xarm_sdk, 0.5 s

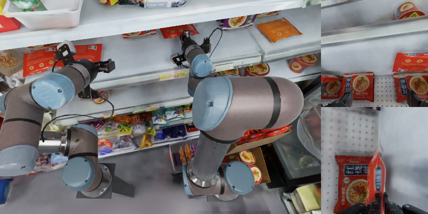R 649 -109 59, 92 20 -33, -32 -7 -95, 7. L 373 230 180, 84 -1 -55, 0 100 -1, 88. Camera -97 -25 678, 48 3 -87, 2 -100 -2
right.set_servo_cartesian([649.1, -108.8, 59.2, -109.0, 0.0, -77.9])
right.set_gripper_position(67)
left.set_servo_cartesian([373.1, 230.5, 180.4, -178.7, 56.8, -179.0])
left.set_gripper_position(850)

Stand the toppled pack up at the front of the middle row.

right.set_servo_cartesian([657.5, -107.2, 68.1, -104.8, 0.0, -77.9])
right.set_gripper_position(463)
